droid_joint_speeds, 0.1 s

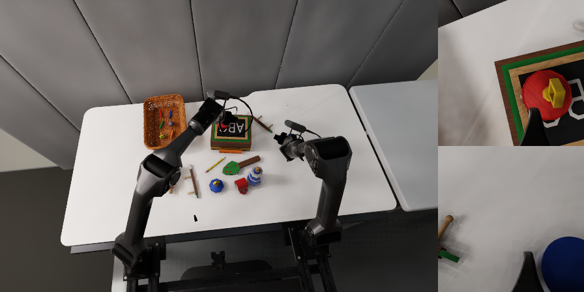R joints 7 120 -48 63 -28 -30, 425 -336 33, 61 -35 -71, -52 -86 -2, 50. L joints -38 130 -122 15 54 -23, 480 -27 162, 46 -18 -87, -35 -94 1, 39. Camera -80 21 982, 47 -3 -88, -9 -100 -1

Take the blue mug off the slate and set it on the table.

[0.05, -0.16, 0.11, 0.15, 0.03, -0.09, 0.34, 0.00, -0.01, 0.01, 0.00, 0.00, 0.00, 0.61]
